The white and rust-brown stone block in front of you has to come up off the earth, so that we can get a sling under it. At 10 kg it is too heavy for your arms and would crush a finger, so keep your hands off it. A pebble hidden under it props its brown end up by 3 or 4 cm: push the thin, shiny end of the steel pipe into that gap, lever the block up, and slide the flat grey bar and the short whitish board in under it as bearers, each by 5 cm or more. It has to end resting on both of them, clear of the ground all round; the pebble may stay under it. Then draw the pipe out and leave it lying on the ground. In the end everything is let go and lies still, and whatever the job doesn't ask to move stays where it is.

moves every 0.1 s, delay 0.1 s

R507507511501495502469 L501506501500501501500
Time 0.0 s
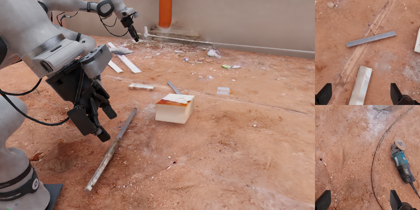C529 R470574346548588501500500400089e320527356 L464575612548588501503500400089e315526588

R514515523501490503469 L502512503501502502500
R520518529502488504471 L503516504501502503500
R519516527502489503483 L504515504501501503500
R517515525502489503492 L504514504500502503500
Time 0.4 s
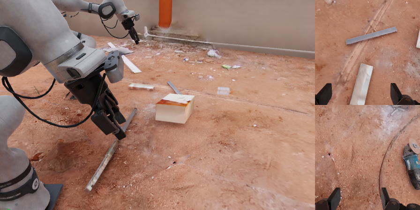C529 R476580355543590508514502401061e327520350 L465579613545589501500501400089e317524589

R517516527502489504500 L504514505500502502500
R511510516501494502500 L503508503
R512508515501493502500 L502508502501501501500
R511512520501490502500 L502511502501502503500
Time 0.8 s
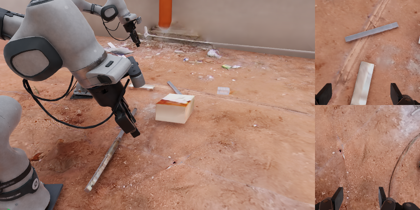C529 R481586364538591515527504404058e339512345 L466584614543590500498501400089e320520590

R516518529502488504500 L503516504501502503500
R516518529502489504500 L505515504501502503500
R510516529502489504500 L503514504501502502500
R507515528502489503500 L503514504501502502500
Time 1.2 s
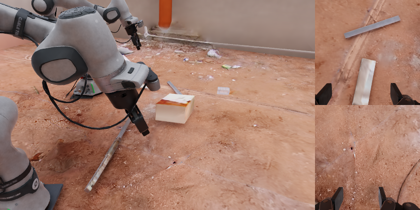C529 R486593375530593522542508410058e351506342 L466590615539592500495502400089e324516591

R504516529502489503500 L504514504500502502500
R501516530502489504500 L504514503500502503500
R499515531502489504500 L504514503501502503500
R496515531501489501500 L503514504501502503500
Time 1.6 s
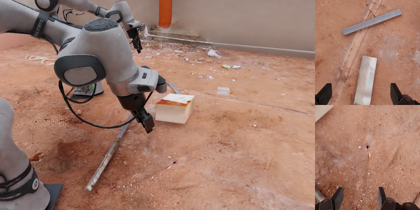C529 R487600387520594528556513418058e362502341 L467596617535594500493503400089e329512592

R492515530501489499500 L503514504501502503500
R489516530502489497500 L504514504501502502500
R494509517502494498500 L504508503
R493509516501494498500 L503508503500501501500
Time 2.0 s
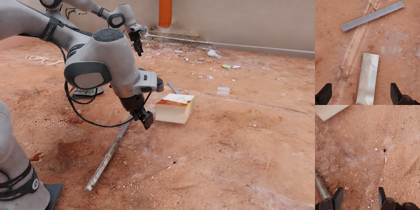C529 R483606399517593533568513428058e368501341 L469602618531595500490504401089e335508593

R487510522501491498500 L502511503500502503500
R482515532502490498500 L503515504500502503500
R491509518501495498500 L504508502
R491508515501496498500 L502508503501501501500
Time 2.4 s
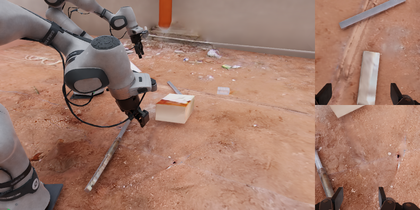C529 R478611409515592536577512437058e370501340 L469606619528596500488503401089e340506595

R485509520501493498500 L502511503501502502500
R478513529501491497500 L503516504501502503500
R488507517501495498500 L504509503
R489507515501496499500 L503507502500501502500
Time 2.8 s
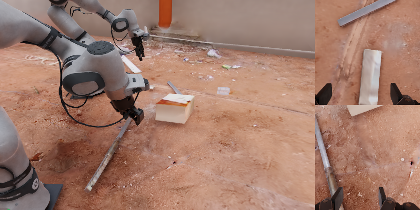C529 R472615417514591538583510445058e372501339 L470611620526597500486504401089e346503596

R484509519501493498500 L502510503500502502500
R477513528501492498500 L503516504501502503500
R487508516501496498500 L504509503
R489507515501496499500 L503508502501501502500
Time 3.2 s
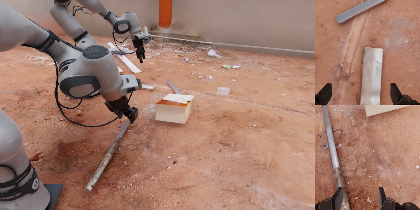C529 R465619425513591540588509453058e375500339 L471615621523597500483504402089e351501597

R483508520501493498500 L502510503500501502500
R476513528501491498500 L503516504501502503500
R488508516501496498500 L504509503
R489507514501496499500 L503508502500501502500
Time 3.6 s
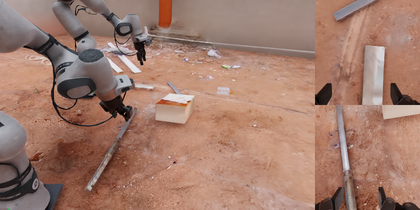C529 R457622434511590542592507462058e379500341 L471620622519598501481505402089e357499598

R484508519501493498500 L502510503500501502500
R478512526501492498500 L503514504500502503500
R488509516500496498500 L504509502
R492505511501497499500 L503506502501501501500
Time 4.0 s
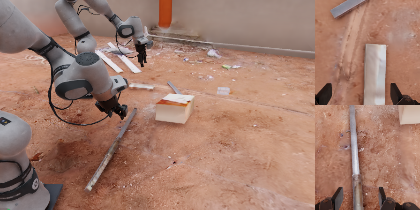C529 R451626441509590544595505470058e384499344 L472624623516599501479504402089e363498599

R491503511501496499500 L501506502
R489506513501496499500e506499511 L501508502501501501500
R493506510 L502507502
R495503508500498499500 L502504502500501501500
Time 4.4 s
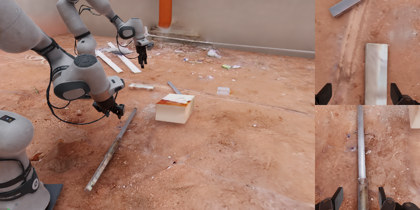C529 R447628446508589545597504475058e387499347 L472627624515599502478505403089e366498599

R495502507 L502503502
R496503505501498500500 L501503501
R497503505 L501503500
R497502506500498499500 L501504500500500501500
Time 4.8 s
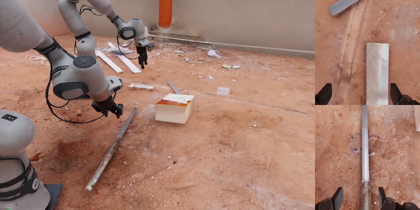C529 R445629448507589546597504478058e388499350 L473628625514599502477505403089e368497599

R496502506 L501504500
R497502504 L502502500
hold
hold
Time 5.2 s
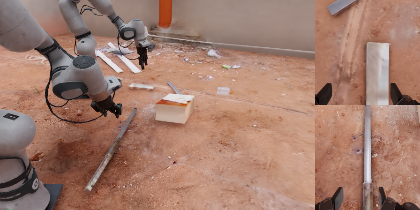C529 R443630450507589545598503479058e389498352 L473629625513599502477505403089e370497600

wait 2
R501514500495500501500 L494514498500500502500
R501528499490499502500 L487527496500500504500
R503534500488499502500 L485533495500500504500
R503531502489500502500 L487530496500501504500
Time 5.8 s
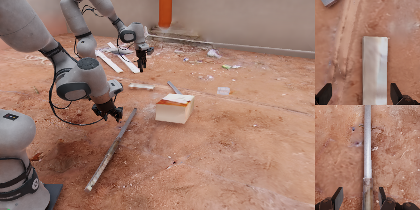C529 R443637449505593537598503480058e390499360 L469636623509600501477503403089e375497600

R501530500489500502500 L486529496500501504500
R501530499488499502500 L487528496500500503500
R502532500488499502500 L486529496500500503500
R503532500488500502500 L486529496499500504500
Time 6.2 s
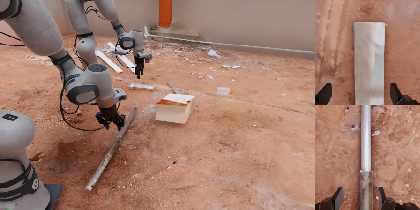C529 R443650449502598521598502480058e393501378 L463649622503600501476502403089e385498601

R502524500491500501500 L491521497499500503500
R501522501492500501500 L495520498
R500522500491500502500 L496522499500500501500
R502524499493500501500 L496525499
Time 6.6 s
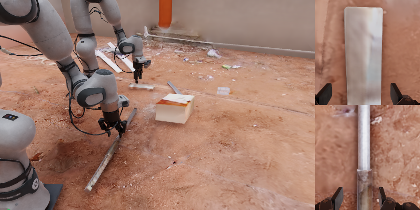C529 R444661449499600508598502480058e396506390 L459658620500600500477500403089e395499602

R502521502 L501521500
R499512500 L502511500
R501508500 L500508500
R501506501 L500506501
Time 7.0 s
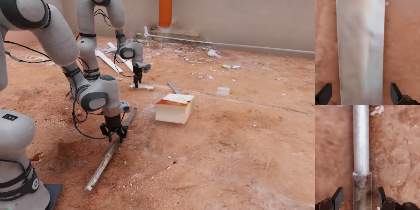C529 R444669448499600503598502480058e398510399 L459666620499600500477500403089e405502602

R500506501 L501507501
R500504500500499500460 L501504501500500500460
R501502500500499500460 L501501500500500500460
R501500501500500500460 L500499500500500500460
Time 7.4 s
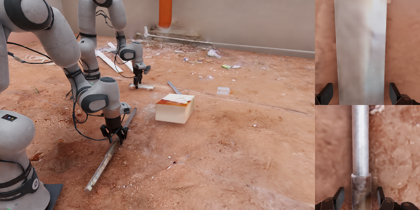C529 R444671449499600503598502480050e399511400 L459668620499600500477500403082e408503602

R499501500500500501460 L500499500500500500460
R499501500500500501466 L500499500500500500460
R499501500500500500469 L500499500500500500460
R499501500499500500469 L500499500500500500460
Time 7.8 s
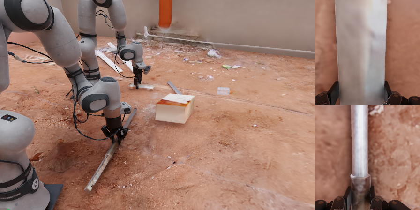C529 R444671449498600503598502480031e399511400 L459668620499600500477500403069e408503602

R499501500499500500469
hold
hold
hold
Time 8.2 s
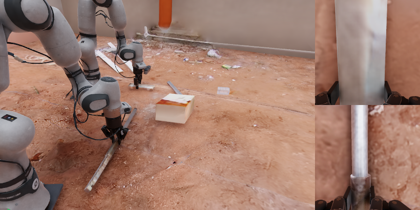C529 R444671449498600503598502480031e398511399 L459668620499600500477500403069e406503602

hold
R499488500 L500485500
R499476500 L500470500
R500464501 L499460499
R501461502 L497464501500500500460
R501478500 L498483501500500501460
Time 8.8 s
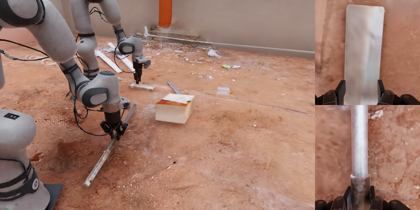C529 R444662449498600502598502480031e396507394 L459655620500600500477500403049e392499602

R501492500 L499497500500500501460
R500500500 L500500500500500500462
R500500500500500500490 L500500500500500500471
R500498501 L499500500500500501481
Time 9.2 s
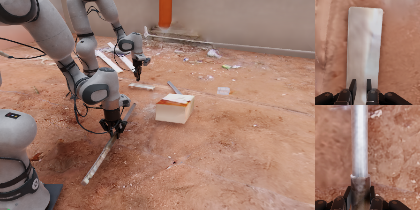C529 R444660447498600501598502480031e395505390 L459652620499600500477500403015e386498602

R501497502 L498502500500500501491
R502495504 L500502501
R502495504
R501495503
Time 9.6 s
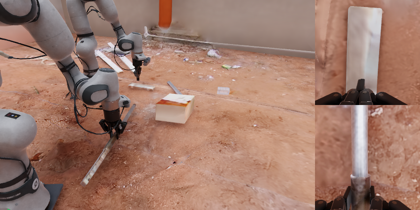C529 R444660447498600501598502480031e395506390 L459651620499600500477500403000e386498602

R500496502
R500498500
hold
hold
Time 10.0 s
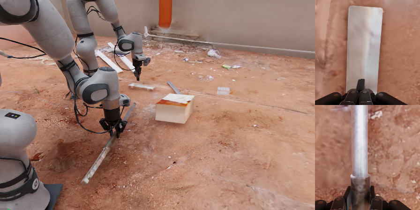C529 R444659448498600502598502480031e395505390 L459652620499600500477500403000e386498602

hold
hold
L500502500500501500540
L500504500500501500540
L500505500500501500540
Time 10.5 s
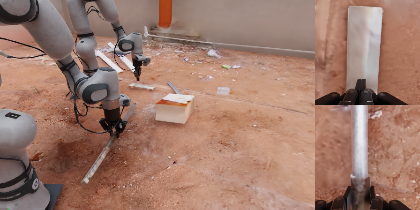C529 R444659448498600502598502480031e395505390 L459652620499600500476500403008e387498602

L501505500499501500540
L501505500499501500540
L501505499500501500540
L501505499500502500540
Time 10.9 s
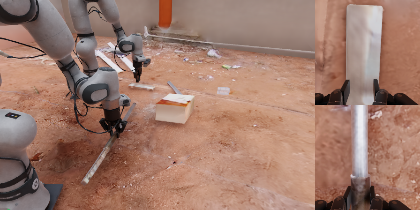C529 R444659448498600502598502480031e395505390 L459654621499600500474499403045e390498602

L500504500500502500540
L500505500499501500531
L501505500499501499522
L501514499500501499513
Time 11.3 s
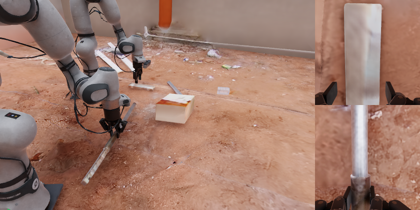C529 R444659448498600502598502480031e395505390 L459656621499600500472499404081e394499602

L500522500
L500523499
L502517499
L502509499
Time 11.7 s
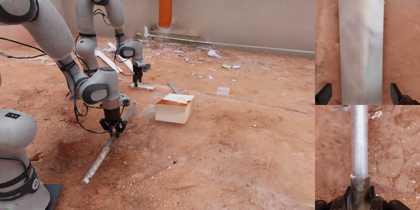C529 R444659448498600502598502480031e395505390 L459664621499600500471500404089e403502602

L500508500
L500506500
L500506500
L501503500500500500460
